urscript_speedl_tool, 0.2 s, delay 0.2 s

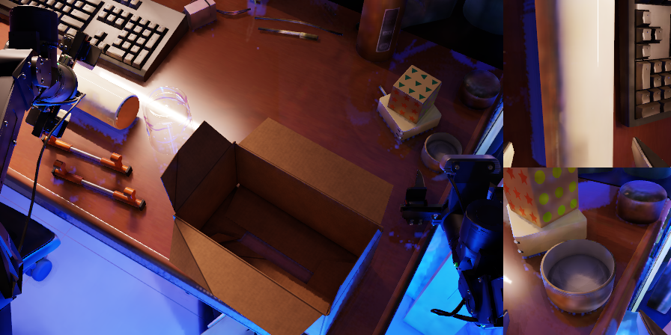R 293 850 491, 1 32 95, 100 0 -1, 83. L -294 790 625, 2 84 54, 45 -50 74, 80. Camera 874, -1 86 52, 100 2 0

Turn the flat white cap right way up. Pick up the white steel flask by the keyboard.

speedl(in_tool([0.006, 0.000, 0.050, 0.01, 0.00, 0.00]), a=5) # right
rq_move(10) # right
speedl(in_tool([0.006, 0.015, 0.051, -0.01, 0.02, 0.00]), a=5) # left
rq_move(22) # left
